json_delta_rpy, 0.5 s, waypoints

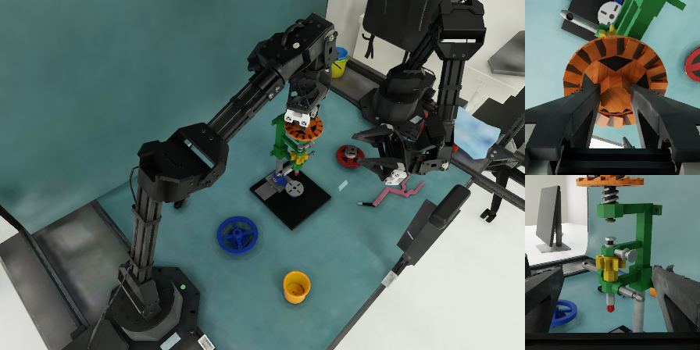R -102 -84 210, 67 70 26, 72 -70 2, 65. L -10 14 305, 4 -2 -100, 40 -92 3, 22. Camera -332 450 824, 43 -42 -80, -69 -72 0

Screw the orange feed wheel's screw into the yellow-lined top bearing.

{"right": {"position": {"x": 0.2, "y": -0.1, "z": 0.2}, "grip": 1.00}, "left": {"position": {"x": 1.4, "y": 1.5, "z": -2.7}, "rotation": {"roll": 0.8, "pitch": 0.5, "yaw": -36.3}, "grip": 0.08}}
